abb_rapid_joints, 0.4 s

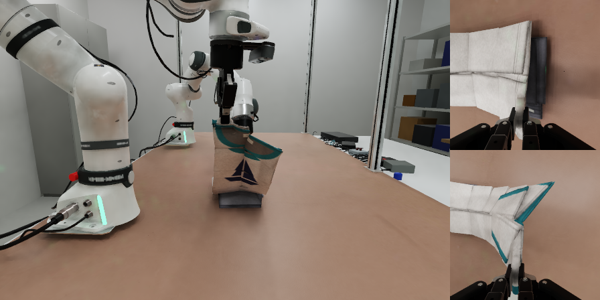R joints 28 -49 -29 -155 -20 107 2, 306 -547 285, -4 3 -100, 21 -98 -4, 12. L joints -48 50 -17 -85 5 157 117, 374 -198 86, 4 -43 -90, -6 90 -43, 12. Camera 331 -1159 340, -4 98 -21, 100 4 0
T_ROB_R: MoveAbsJ [28.1,-48.8,-29.4,-155.0,-20.4,107.1,2.5], vmax, fine, tool0;
T_ROB_R: g_MoveTo 11.9;
T_ROB_L: MoveAbsJ [-47.6,50.0,-17.5,-85.3,4.6,157.1,116.5], vmax, fine, tool0;
T_ROB_L: g_MoveTo 11.8;

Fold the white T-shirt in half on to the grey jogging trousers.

T_ROB_R: MoveAbsJ [27.8,-47.5,-27.5,-162.8,-22.5,117.2,7.0], vmax, fine, tool0;
T_ROB_R: g_MoveTo 0.0;
T_ROB_L: MoveAbsJ [-47.3,58.5,-18.6,-78.5,4.2,159.7,119.0], vmax, fine, tool0;
T_ROB_L: g_MoveTo 0.0;
